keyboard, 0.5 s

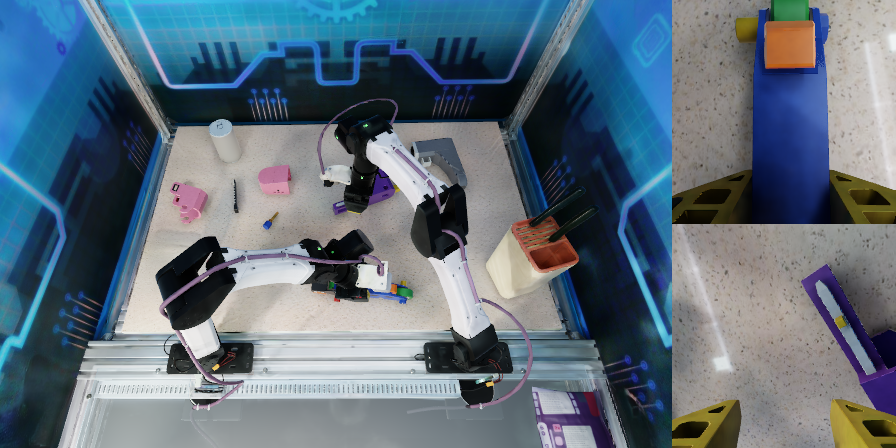R 40 836 542, -13 99 -8, 20 11 97, 44. L 61 896 327, 51 86 3, -12 10 -99, 33. Camera 951, -1 87 49, 100 2 0

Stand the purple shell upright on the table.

R> r2 w17 i6 q14 l2 L> a2 f5 s16 k2 q4 x14
